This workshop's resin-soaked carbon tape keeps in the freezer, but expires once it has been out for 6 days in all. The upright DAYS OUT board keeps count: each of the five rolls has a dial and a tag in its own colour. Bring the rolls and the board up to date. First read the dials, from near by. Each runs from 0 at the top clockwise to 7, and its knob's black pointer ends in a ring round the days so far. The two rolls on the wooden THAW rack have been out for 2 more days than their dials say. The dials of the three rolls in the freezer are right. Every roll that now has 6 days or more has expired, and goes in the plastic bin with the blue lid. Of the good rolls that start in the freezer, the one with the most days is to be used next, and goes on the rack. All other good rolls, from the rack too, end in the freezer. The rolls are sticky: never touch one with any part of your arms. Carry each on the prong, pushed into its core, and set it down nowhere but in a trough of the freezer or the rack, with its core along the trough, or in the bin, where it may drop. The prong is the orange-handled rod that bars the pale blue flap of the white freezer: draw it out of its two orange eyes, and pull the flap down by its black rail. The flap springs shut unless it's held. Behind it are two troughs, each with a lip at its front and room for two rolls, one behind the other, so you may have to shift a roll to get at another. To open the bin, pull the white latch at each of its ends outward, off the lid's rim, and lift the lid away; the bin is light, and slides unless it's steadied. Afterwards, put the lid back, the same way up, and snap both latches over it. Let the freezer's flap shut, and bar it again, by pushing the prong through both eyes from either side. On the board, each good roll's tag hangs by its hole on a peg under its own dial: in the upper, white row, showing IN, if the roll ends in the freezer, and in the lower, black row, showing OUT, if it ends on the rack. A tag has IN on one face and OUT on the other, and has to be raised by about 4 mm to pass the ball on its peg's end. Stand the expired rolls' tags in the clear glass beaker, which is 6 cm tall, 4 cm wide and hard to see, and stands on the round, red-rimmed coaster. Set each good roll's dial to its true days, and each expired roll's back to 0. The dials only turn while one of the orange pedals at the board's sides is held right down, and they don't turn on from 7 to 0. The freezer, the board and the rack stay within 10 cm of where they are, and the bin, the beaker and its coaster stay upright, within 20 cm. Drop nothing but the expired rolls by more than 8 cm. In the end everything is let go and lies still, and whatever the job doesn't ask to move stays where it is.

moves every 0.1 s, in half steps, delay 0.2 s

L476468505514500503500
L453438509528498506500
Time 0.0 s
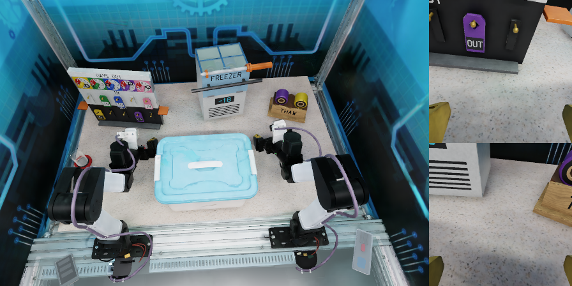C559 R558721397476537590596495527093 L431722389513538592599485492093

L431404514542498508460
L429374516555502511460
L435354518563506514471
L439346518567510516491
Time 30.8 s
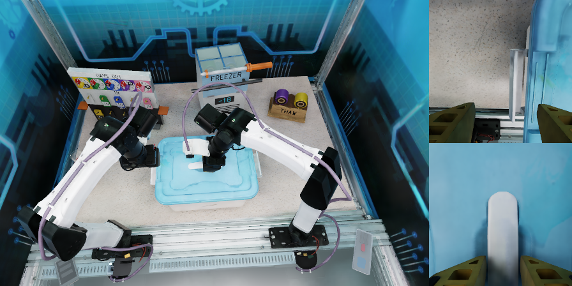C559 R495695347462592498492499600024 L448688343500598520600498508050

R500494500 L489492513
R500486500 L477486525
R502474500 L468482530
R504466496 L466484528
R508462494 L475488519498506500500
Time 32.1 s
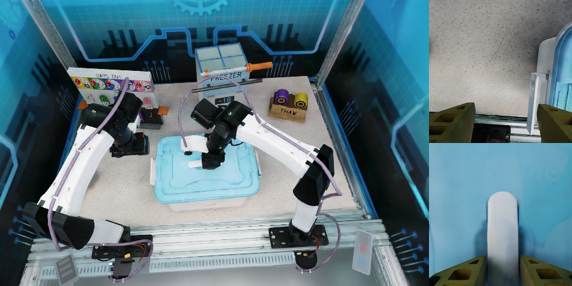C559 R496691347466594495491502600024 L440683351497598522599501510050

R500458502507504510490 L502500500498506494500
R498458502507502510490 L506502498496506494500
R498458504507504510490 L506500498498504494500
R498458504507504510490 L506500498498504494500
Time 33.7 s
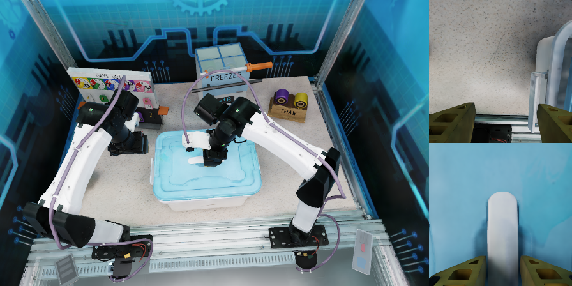C559 R496685347462593497492499600024 L439683352500598521600499507050

R498504502
R496504502
R498504502
R498504502
R524484497492514504490
R551462491483526509490
R577442484477538515490
R596430472471544518490
R598440464469542516490
R592458463465540514490
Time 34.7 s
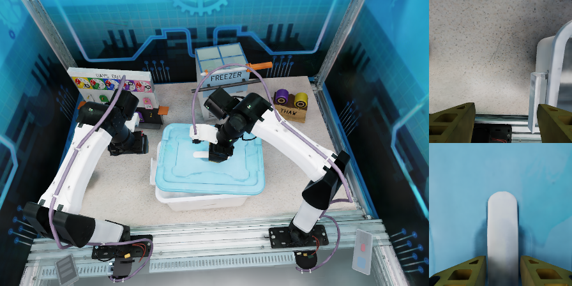C559 R505677349455590501509503600024 L439683352500598521600499507050

R568482468467530508490
R568496476471530508490
R571500482475532509490
R569500486480530507490
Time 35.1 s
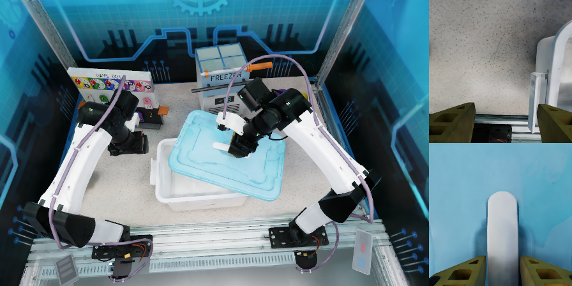C559 R517670347449586503528513595024 L439683352500598521600499507050

R571500490484530507490
R570508494486530507490
R568518496486530507490
R570518500488530507490
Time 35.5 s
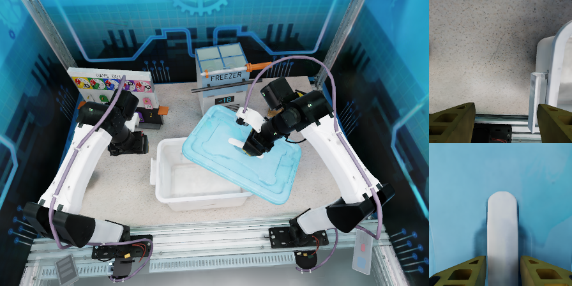C559 R530669349448585510545518587024 L439683352500598521600499507050

R570518502490530507490
R566516504492528508490
R566518504492526508490
R566518504494526508490
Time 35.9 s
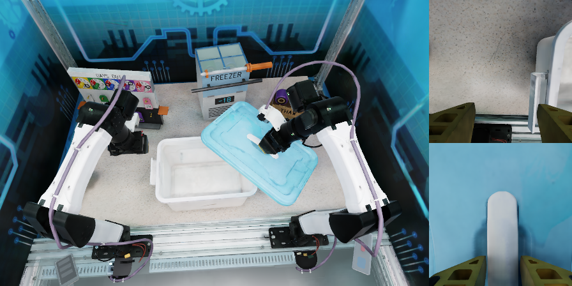C559 R543672352450584519564521574024 L439683352500598521600499507050

R562518504496522508490
R564520504496522508490
R564518506498524508490
R560518505498522508490
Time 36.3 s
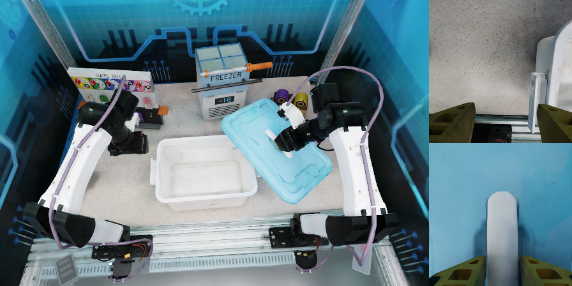C559 R556674356453584528577522560024 L439683352500598521600499507050

R558520507500522508490
R559522513500522508490
R557522515502522506490
R551538523504518502490
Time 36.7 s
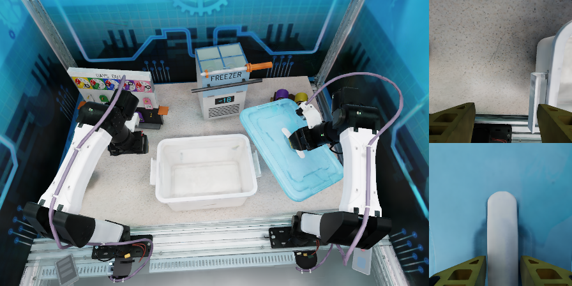C559 R568677358459584534587525543024 L439683352500598521600499507050

R545556527504516498490
R544570531504516494490
R535548526506512492490
R529552526507510486490
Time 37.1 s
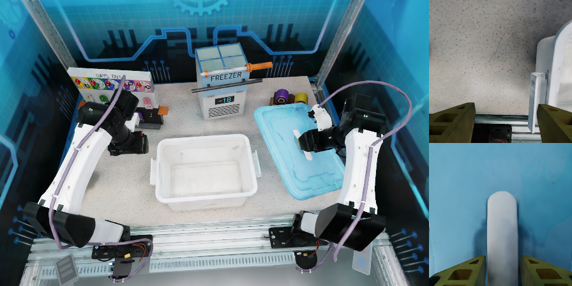C559 R576685360463585537591526532024 L439683352500598521600499507050

R521562525507508484490
R519584523503508482490
R515564521503506484490
R512562527505504482490
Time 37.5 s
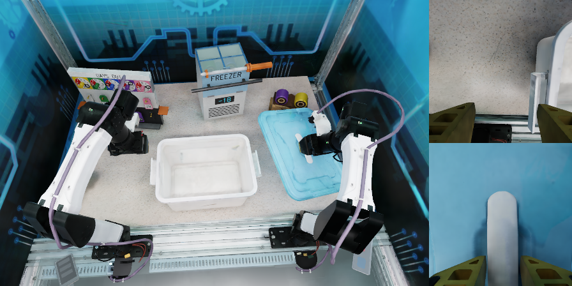C559 R580695362470587538594520527024 L439683352500598521600499507050

R512566529505504480490
R508584527503504478490
R509562521503504482490
R513560525505506482490
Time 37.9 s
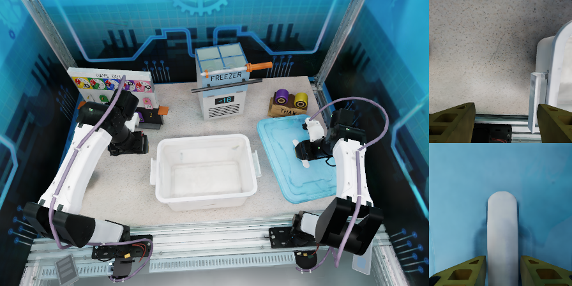C559 R580707363477590537596513526024 L439683352500598521600499507050

R514566529505506480490
R513582525503504480490
R511588523501504482490
R513582523503504484490
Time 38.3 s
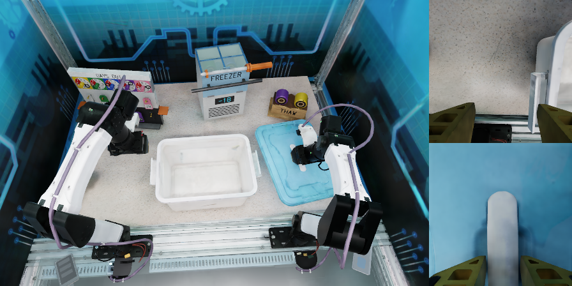C559 R581717365485592537597506525024 L439683352500598521600499507050

R511558523505504488490
R509548521505504490490
R509544519506502494490
R505548512
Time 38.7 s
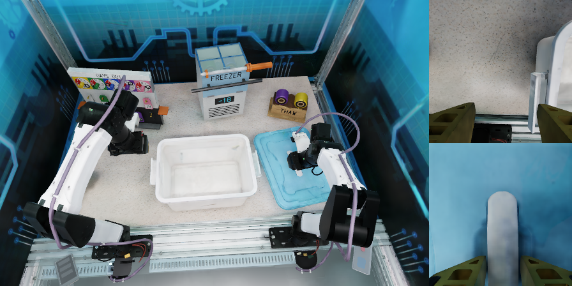C559 R582727366490592537597501524024 L439683352500598521600499507050

R504544506
R506536508
R506532508
R504532504
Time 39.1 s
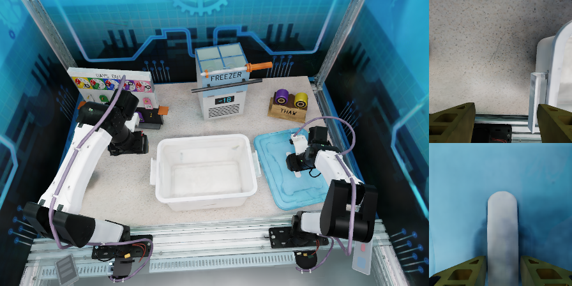C559 R582732367491592538597500524024 L439683352500598521600499507050

R504534500
R504534500
R504532500
R504526500
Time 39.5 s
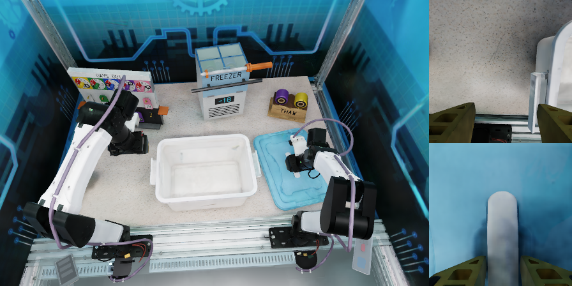C559 R582734368491592539597500524024 L439683352500598521600499507050

R504520500
R502518500
R502518498
R500516496
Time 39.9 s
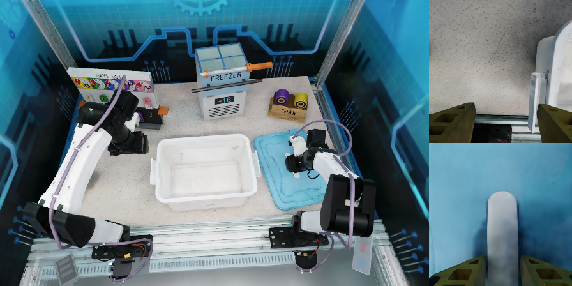C559 R582736368491592539597499524024 L439683352500598521600499507050

R500510496
R500506496
R500506496
R500506496
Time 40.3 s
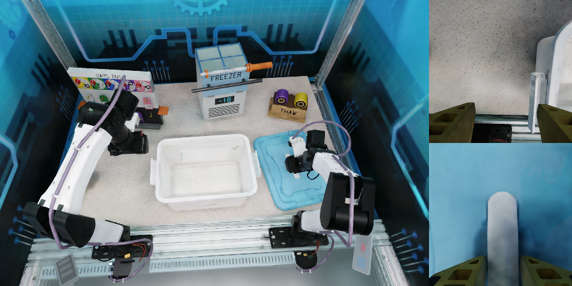C559 R582737368492592539597499523024 L439683352500598521600499507050

R500506496
R500506496
R500506496
R500506496
R500506496
R500506496
R500506496
R500502498496500498514 L493500524516500499500
R500500500496500498507 L485500547532502500500
L480500569548504499500
R496500496 L477496581558508501500
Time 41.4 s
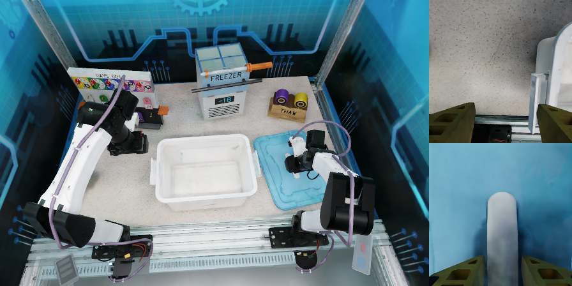C559 R583737369492591540597498523033 L438683354500597523600498508050

R498490496 L479488591564508502500
R498478496 L478482599568508504500
R494454496 L478480603570508504500
R492432498496498500500 L478476605572508504500
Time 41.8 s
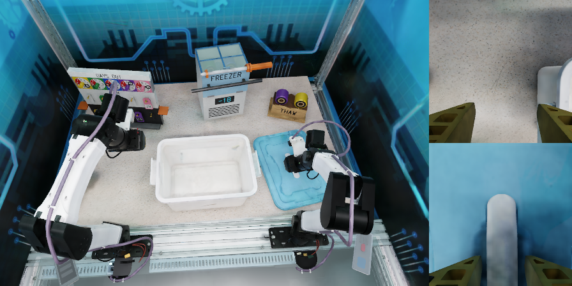C559 R582737369492591540597498524031 L435685362502589545600495506050

R474414506500494500500 L480468599570508504492
R455406509504490500500 L487462593566510504492
R444414507504486502500 L491458586562510502495
R442418505502488502500 L495458578560510501500
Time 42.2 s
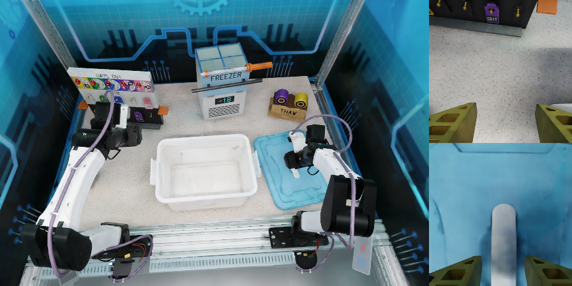C559 R579728372491591541596497528031 L430687374500576565600496504043

R444418505502488500500 L496458572558510501500
R441414509504488500500 L498454568558512501500
R460430502504492500500 L501452556550510501500
R462430502504494500500 L501452554550510501500
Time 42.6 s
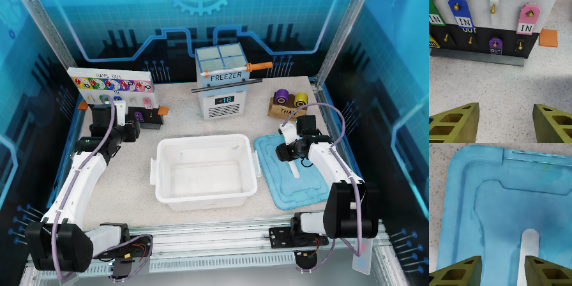C559 R568719375485589543593497538031 L427688382501563578600496502043

R458428502502492500500 L501454556550510501500
R445414509506488500500 L495462558552510501500
R460430506504492500500 L499466548544510501500
R462440504500492500500 L499466550546510501500
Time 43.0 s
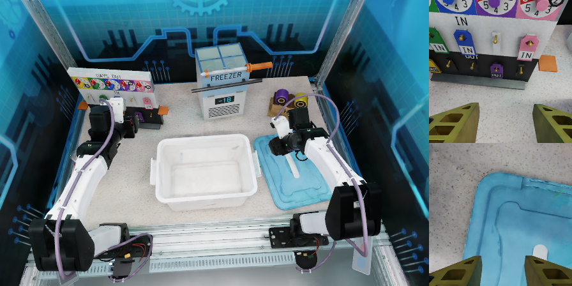C559 R560710378482587547590495544031 L425686389502549587600496500043

R460444502498492498500 L501462554548510501500
R447430509502488498500 L497464558552510503500
R464442502502492498500 L502464542544510503500
R466442502502492498500 L502458540546510503500
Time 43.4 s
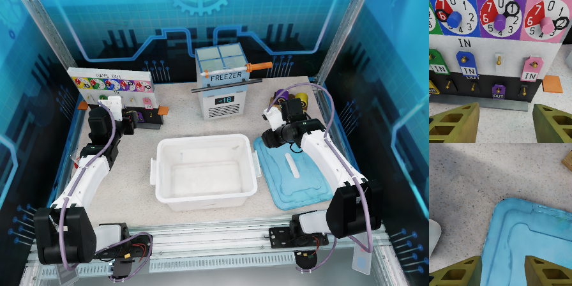C559 R552702381478585548586494551031 L423686396503537593600496498043

R462444502500492498500 L500450542550510503500
R449432509502488498500 L497458544552508503500
R441428513504488498500 L498464542546508505500
R441434511504488498500 L502458536544508505500
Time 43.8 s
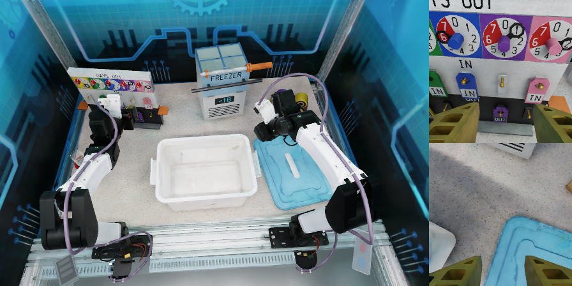C559 R544694384474583550582492556031 L421686403505523597600496496043

R439440510504488498500 L504450536544508505500
R460456504502494498500 L507450524538508504500
R456464505502496500469 L509450525530506504500
R447472509504498502469 L508446527528506504500
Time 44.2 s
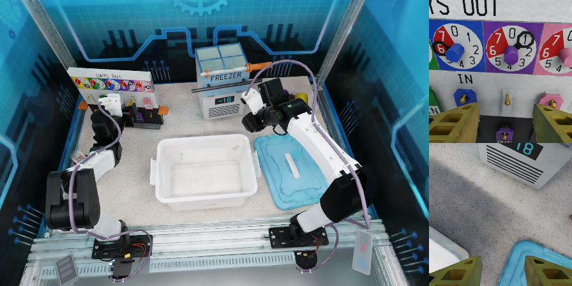C559 R532686388469580551577490563031 L421688409506513599600497494043

R429470516506496504489 L508448537526506504500
R447470515506498506500 L510452529524506503500
R445472523510502509500 L511454515520504503500
R438476530513504513500 L512454505520504503500
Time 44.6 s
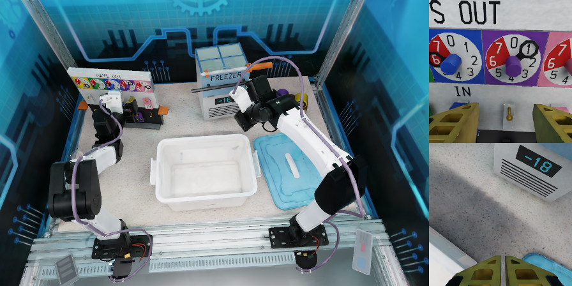C559 R523687389466581549574491567000 L420687414506509599600497494043

R418480535515502515500 L510454503520504503500
R434478532515502513500 L510454503520504503500
R436476534515504515500 L510456503518504503500
R432472538519506517500 L510460503516504503500
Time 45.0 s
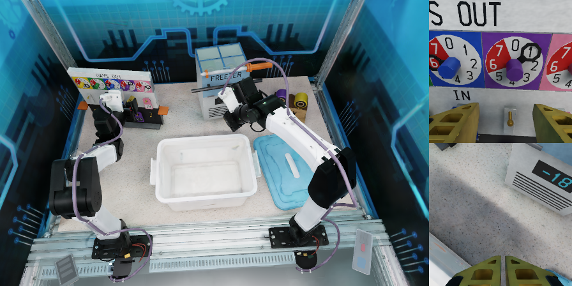C559 R513691392463579549573492568000 L420686414506508599600497494043

R415478541519506519500 L508468502514504501500
R432476536515506515500 L506480500510502501500
R432476538515506517500 L504490500
R429470542517506519500
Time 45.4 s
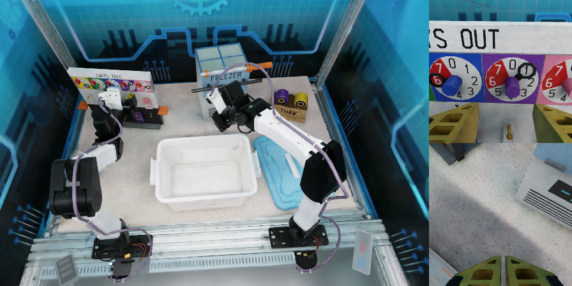C559 R502695395460576552573493568000 L421681415507501600600499493043

R415474543519506521500 L502506500
R430474536517504517500 L502508500
R428474536517504517500 L502508500
R426470540517506519500 L502508500
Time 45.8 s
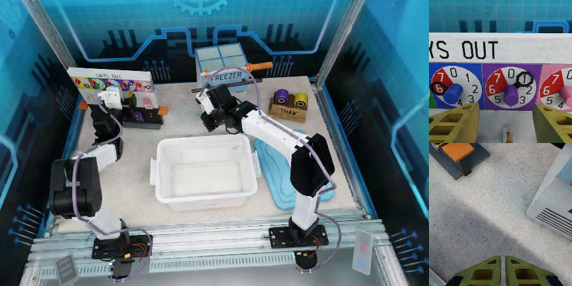C559 R492699398456572554574494567000 L421680415507499600600499493043

R411472545519506521500 L502508500
R428472536517504517500 L502508500
R428476534515504517500 L502508500
R426472538517506519500 L500506500
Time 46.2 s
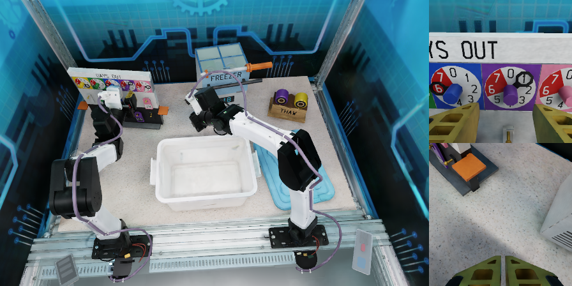C559 R481702402453567557574495567000 L421680415507500600600499493043

R419470541517506521500 L498506500
R414478539517504521500 L498504500
R412482539515504519500 L498504500
R434474534513504517500 L498504500
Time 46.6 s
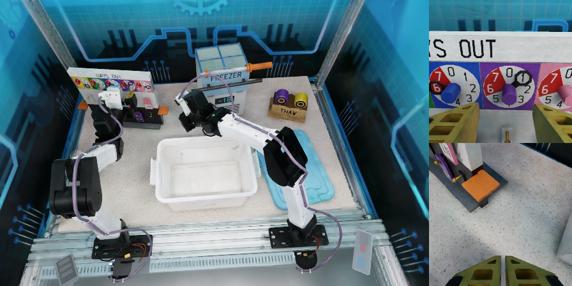C559 R471705405450563559574496567000 L421680415508500600600499492043

R436472532513506517500 L498504498
R438472530513506517500 L498504500
R446466529513506517500 L498504500
R450474527511504515500 L498504500
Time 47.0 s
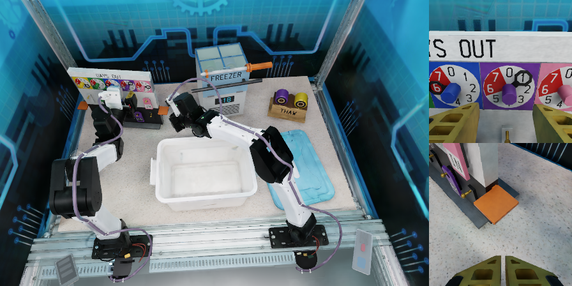C559 R461708409447558562575497567000 L421680415508500600600499492043

R456476528509504513500 L498504498
R456472531511504513500 L498504500
R464474526509504513500 L498504500
R473476522507504510500
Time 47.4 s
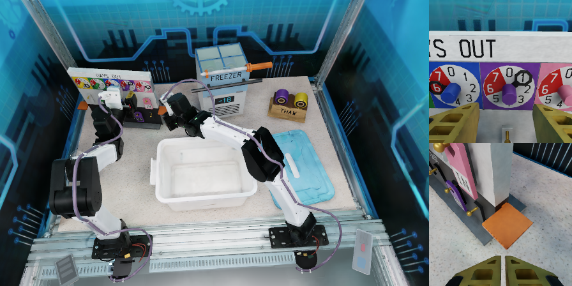C559 R455710412445555563575498566000 L421680415508500600600499492043

R479472525508504508500
R482470527508504508500
R486472527508504506500 L500504500
R490478527506502506500 L500504500
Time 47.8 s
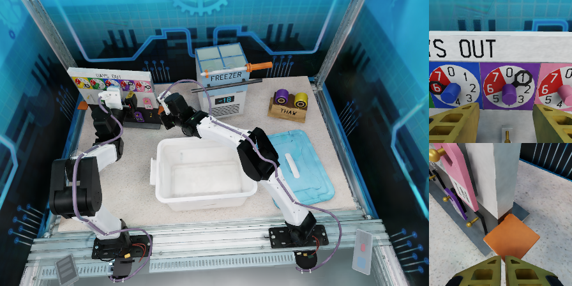C559 R452711415444553564575499566000 L421680415508500600600499492043

R492482530506502504500
R495482524504502504500
R495480516
R499478514
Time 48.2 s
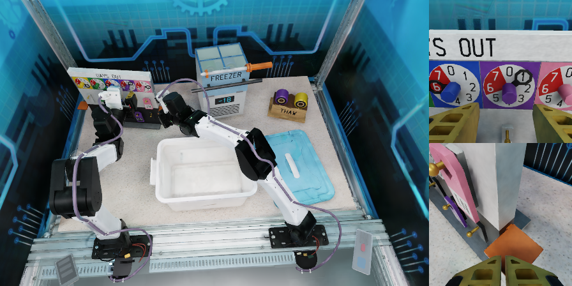C559 R450711416444552564575499566000 L421681415508500600600499492043

R499476514
R499476512
R499476512
R501484510
R506496508
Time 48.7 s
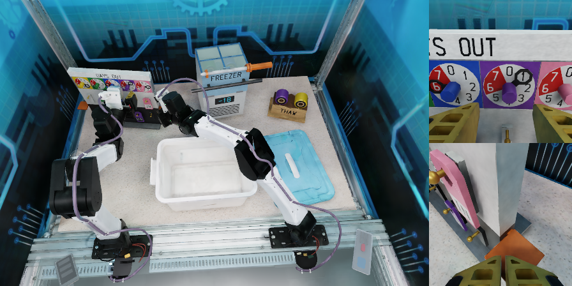C559 R449709417443550565575499566000 L421681415508500600600499492043

R506508504
R506512500
R502510498
R500502496
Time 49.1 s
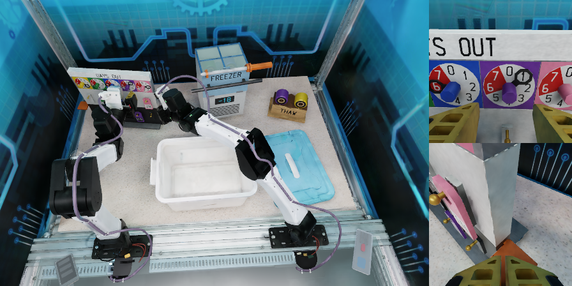C559 R450708418443549566575499566000 L421681415508500600600499492043

hold
hold
hold
R502504502
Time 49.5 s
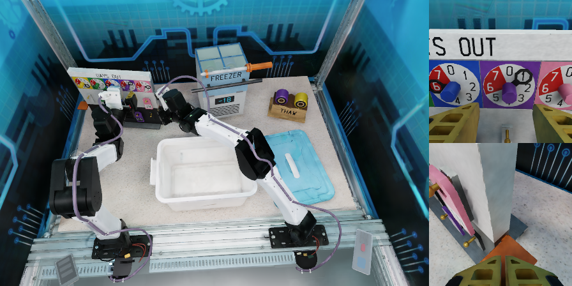C559 R450708418444550566576499566000 L421681415508500600600499492043

R506510506
R504522506
R506532506
R504542504 L504500508
R500550502 L505500518
R498548504 L504498526500502500500
R496544506 L506486532
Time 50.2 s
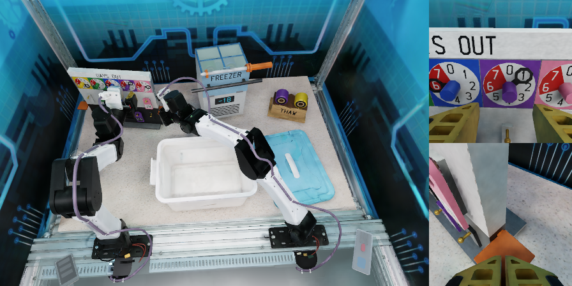C559 R451712418445552565576499565000 L421683415508502600600498492043

R500544502 L507476524
R502544500 L507474514
R504544498 L508478508
R504544498 L506478506
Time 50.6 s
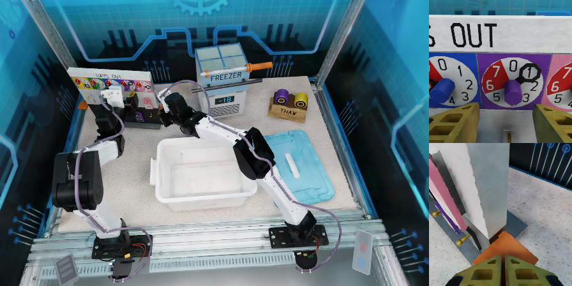C559 R450712419443548567576500565000 L421684418508503600600498492043

R504544496 L506478506
R504542496496500496500 L506478506
R504534496496500496500 L506482506504500500464
R504526496496500496500 L504488504502500500464
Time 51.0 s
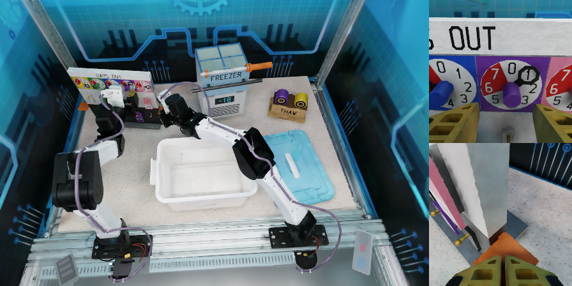C559 R450714419443547567576500565000 L421682419508502600600498492043

R504520496496500494500 L500496502500500500483
R504518496496500494500 L496496500500498500494
R504516496496500496500 L496496500500498500494
R504516496496500496500 L496496500500498500494
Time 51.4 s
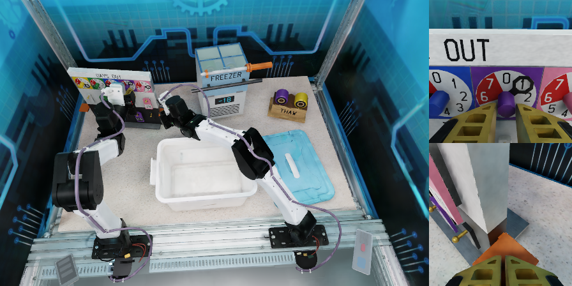C559 R450716419443547567576500565000 L422681419509501600600499491014

R504516496496500496500 L496498500503498546490
R504516496496500496500 L496496500509498593490
R504516496496500496500 L498496500513498629490
R504516496496500496500 L498498500513498649490
R504516496496500496500 L498498500515498659490
R504516496496500496500 L500498500515498663490
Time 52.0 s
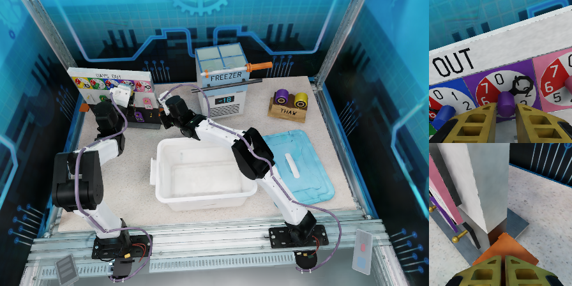C559 R450716419443547567576500565000 L422681419508501600589545492014

R504516496496500496500 L502498500514498665490
R504514496 L502500500514498667490
R504512498 L504500500509498623490
R504512498 L504502500506498576490
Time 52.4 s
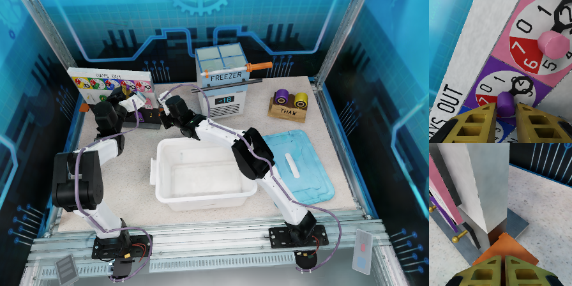C559 R450716419443547567576500565000 L421680419507501600532595497014

R502512498 L504504500502500540490
R502512498 L504504500501500522490
R504512498 L504504500499500512529
R502512498 L504504500500500506529
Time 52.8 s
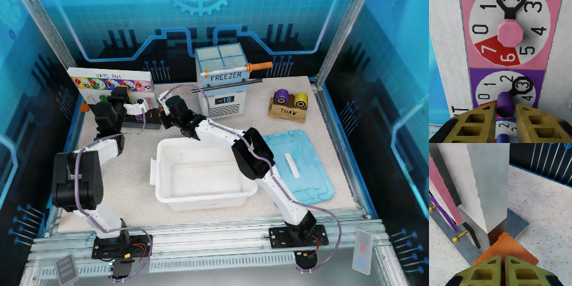C559 R450716419443547567576500565000 L421680419507500600501600499014

R502512498 L504504500498500504521
R504512498
R502512498 L496504500
R502512498 L496500500
